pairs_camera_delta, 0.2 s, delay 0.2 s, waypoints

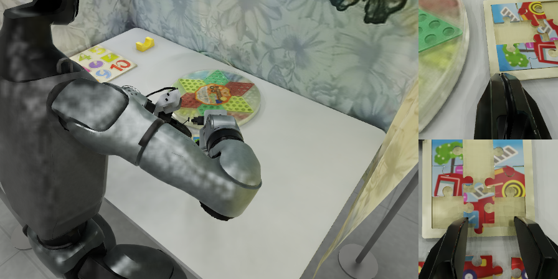R 14 42 754, 2 23 97, 100 3 -3, 38. L -56 -13 827, 82 47 33, -12 69 -71, 0. Camera 579, 0 -72 -70

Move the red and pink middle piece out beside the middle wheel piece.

R: position x=-11 y=-4 z=+9 rotation rx=+0.9 ry=-0.3 rz=-0.1 grip=-1 | L: position x=-4 y=+5 z=+4 rotation rx=-0.9 ry=-1.6 rz=+1.2
